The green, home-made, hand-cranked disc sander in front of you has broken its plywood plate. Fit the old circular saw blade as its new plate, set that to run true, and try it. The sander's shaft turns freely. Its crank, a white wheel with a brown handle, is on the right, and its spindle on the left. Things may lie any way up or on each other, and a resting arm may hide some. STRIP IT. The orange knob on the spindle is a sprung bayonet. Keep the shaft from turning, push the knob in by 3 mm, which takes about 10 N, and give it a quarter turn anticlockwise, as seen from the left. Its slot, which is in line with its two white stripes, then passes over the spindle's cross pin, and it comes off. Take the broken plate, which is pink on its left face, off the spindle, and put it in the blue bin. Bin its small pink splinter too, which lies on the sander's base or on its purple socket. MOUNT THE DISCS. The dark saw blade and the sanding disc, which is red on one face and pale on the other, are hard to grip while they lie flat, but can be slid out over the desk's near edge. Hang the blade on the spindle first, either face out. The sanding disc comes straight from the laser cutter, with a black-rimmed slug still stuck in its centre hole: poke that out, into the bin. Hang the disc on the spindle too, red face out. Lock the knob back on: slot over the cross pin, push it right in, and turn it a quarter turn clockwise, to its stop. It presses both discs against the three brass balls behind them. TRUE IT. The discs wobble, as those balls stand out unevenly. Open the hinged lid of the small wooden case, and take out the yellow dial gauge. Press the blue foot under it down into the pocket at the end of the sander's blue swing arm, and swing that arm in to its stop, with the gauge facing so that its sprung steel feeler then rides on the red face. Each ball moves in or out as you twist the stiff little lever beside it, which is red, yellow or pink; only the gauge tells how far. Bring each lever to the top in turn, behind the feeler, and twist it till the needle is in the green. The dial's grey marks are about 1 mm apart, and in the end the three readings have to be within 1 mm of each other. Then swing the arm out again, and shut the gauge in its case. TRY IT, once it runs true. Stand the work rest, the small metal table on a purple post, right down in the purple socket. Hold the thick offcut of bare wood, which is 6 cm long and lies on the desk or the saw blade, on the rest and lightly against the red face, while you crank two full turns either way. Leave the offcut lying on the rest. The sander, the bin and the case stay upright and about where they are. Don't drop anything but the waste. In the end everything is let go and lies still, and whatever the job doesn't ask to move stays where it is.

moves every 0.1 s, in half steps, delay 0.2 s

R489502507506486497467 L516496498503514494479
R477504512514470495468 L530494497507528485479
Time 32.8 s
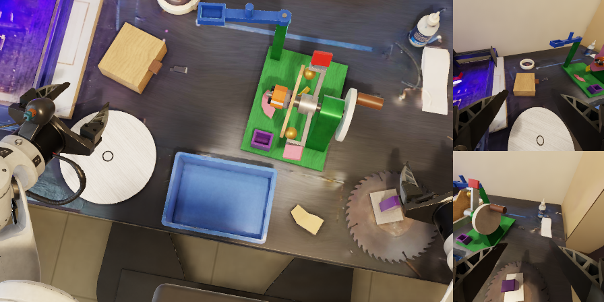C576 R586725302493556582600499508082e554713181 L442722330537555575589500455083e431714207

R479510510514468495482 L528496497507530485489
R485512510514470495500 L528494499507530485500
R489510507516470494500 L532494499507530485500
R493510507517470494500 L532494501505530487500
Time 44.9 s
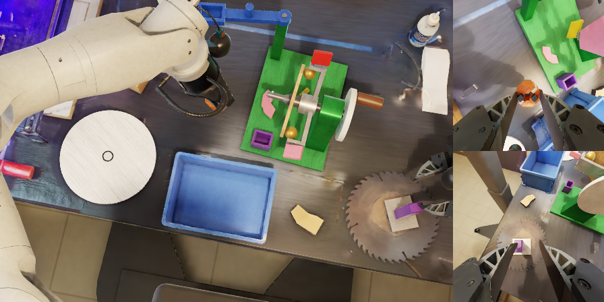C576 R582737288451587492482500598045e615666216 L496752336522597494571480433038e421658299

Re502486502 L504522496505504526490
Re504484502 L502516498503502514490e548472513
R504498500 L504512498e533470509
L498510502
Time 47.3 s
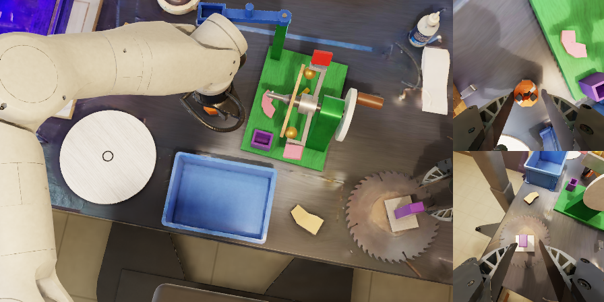C576 R586739285451587491481499598045e616661215 L495760335500600500572500431050e439646304

R489526491 L488430497505494487500
R483528494 L484430486506490481500
R481530494 L480430484506490479500
R487518495 L490430481506488479500
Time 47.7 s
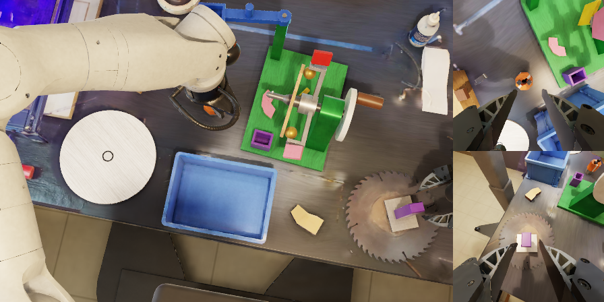C576 R585744284451587491482499598045e616662214 L494748333508600501574495433051e432636301

R496506496 L500428478508486481500
L504428476508486483500
L515432474510486485500
L527436473513484489500
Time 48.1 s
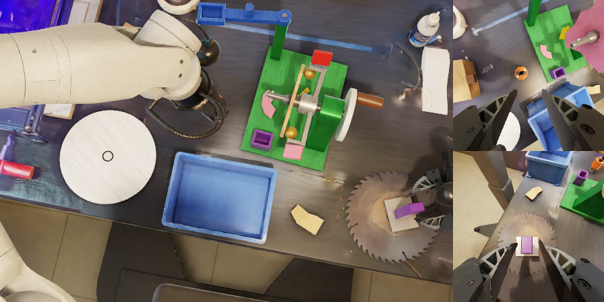C576 R584747283450586491481499598045e616663215 L492735328521598507579487440051e417630294

L531440469513484491500
L539448472516484494500
L549454471516484498500
L553458468514488501500
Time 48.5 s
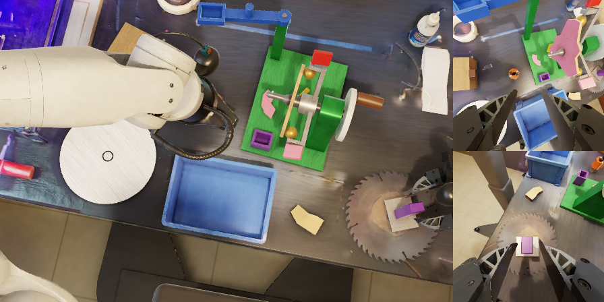C576 R584747283450586491481500598045e616663215 L496724323526595516584486448051e411625290

Re503490506 L558466474514488503500e555492524
Re503490506 L566472477517486504500e572504535
L569480471513486505500
L572490478511488507500
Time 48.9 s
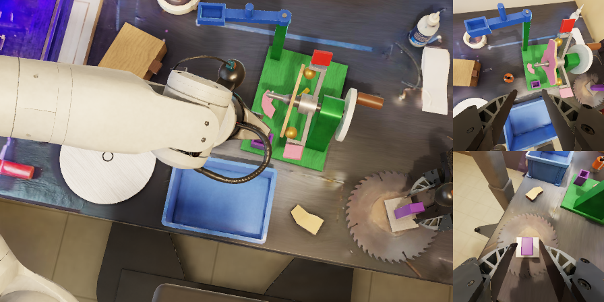C576 R583747283450586490481500598045e616662215 L507715318522592533592492461051e421621293

L572498497511488507500e594532535
L568502499509490505500e582548532
L546506493502494502500
L527510507498500500500
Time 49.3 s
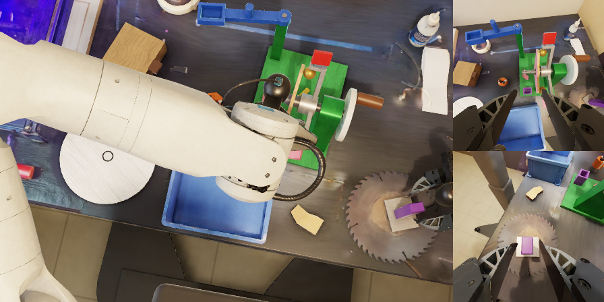C576 R583747283451586491481500598045e616662215 L520713316513589543596500471051e439623299

L516514522
L513516525496498500500e503538512
L512514517e503540512
L511512511
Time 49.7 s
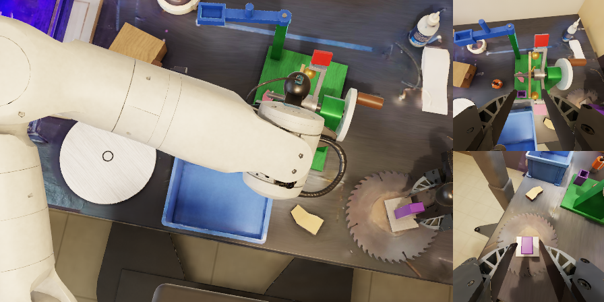C576 R583747283451586491481500598045e616661215 L526715318512589543596501472051e445628301

L507508511
L507504511498498500500
L505504510
L507504507e498518504
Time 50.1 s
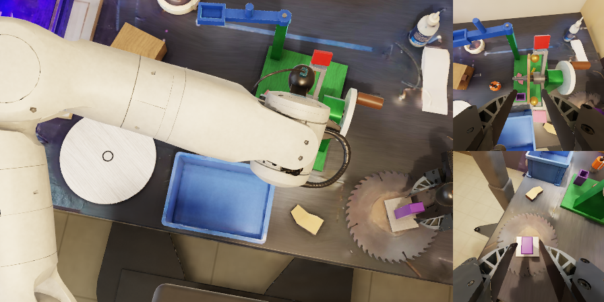C576 R583747283451586491481500598045e616661215 L528717321511590542596501473051e446633303

L507506507e498520504
L507506505
L503502506
hold
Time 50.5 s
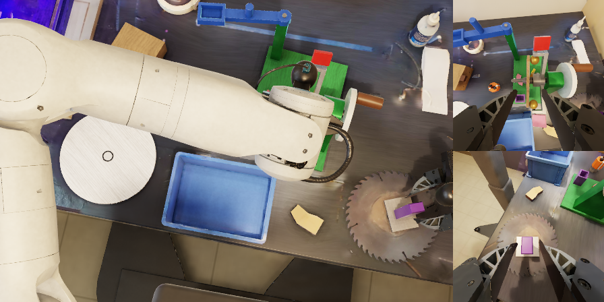C576 R583747283451586491481500598045e616661215 L528718323511590541596501473051e446635303

hold
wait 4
R498500500500500500460 L503510506498500500473
R498500498502500500460 L503522512496500500473
R500502498502498500469 L501518508498500500484
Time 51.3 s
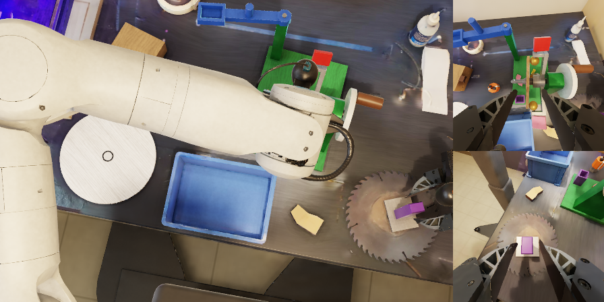C576 R583747283451586491481500598045e616661215 L529718323511590541596501473051e446635303

R500502496500498500483 L499518506
R500500498500500500483 L501520508
R500500498500500500483 L499522506498500502500
L498512502e498518502
